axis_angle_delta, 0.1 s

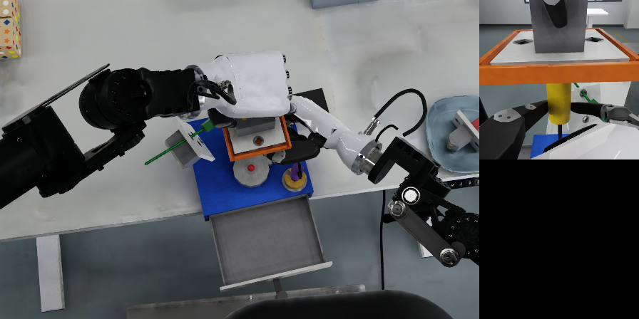R 413 0 218, -17 97 -15, 99 17 -2, 21, tips -15 123 191, -16 172 200, -26 128 150, -48 134 144, -69 139 137. L 414 -1 303, -19 -5 -98, 19 -98 2, 51, tips 57 120 194, 59 192 202, 60 136 146, 80 139 136, 101 145 128. Camera 95 35 1181, 29 -1 -96, -5 -100 0

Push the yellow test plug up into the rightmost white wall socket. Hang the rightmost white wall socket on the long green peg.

right position: 0.0 0.0 -0.2; rotation: -0.97 -0.17 0.19 0.3; gripper: 3.9; thumb: 0.0 0.0 0.0; index: 0.0 0.0 0.0
left position: -0.3 0.3 -0.7; rotation: 0.82 0.56 -0.15 1.3; gripper: 3.4; thumb: 0.0 0.0 0.0; index: 0.0 0.0 0.0
